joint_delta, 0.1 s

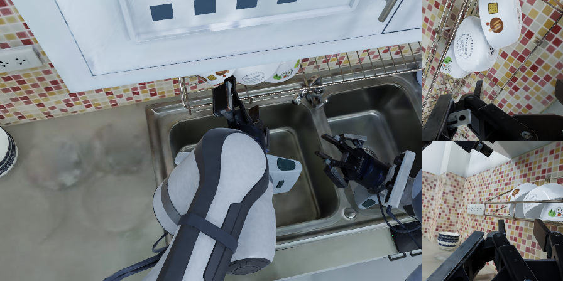R joints -33 30 -14 -138 85 59 3, 436 -310 251, 49 77 40, 79 -59 17, 40. L joints -3 -21 -31 -133 105 165 -67, 501 -115 453, 93 -22 -30, 37 51 78, 86. Camera 141 18 1113, 38 -8 -92, -20 -98 0

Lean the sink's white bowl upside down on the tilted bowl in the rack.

done
